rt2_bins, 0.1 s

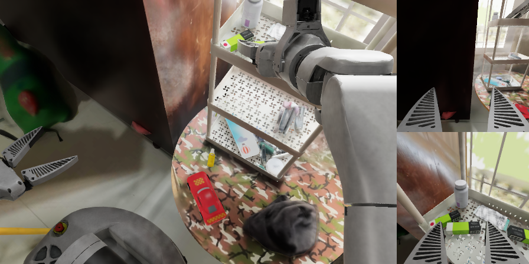R 768 -51 534, 56 53 -63, 66 -75 -4, 92. L 341 255 349, 93 -2 -36, -2 -100 1, 119. Camera 329 -198 1019, 34 25 -90, 59 -81 0

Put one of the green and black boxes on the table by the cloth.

0 128 128 125 126 130 128 56 128 128 128 128 128 128 3
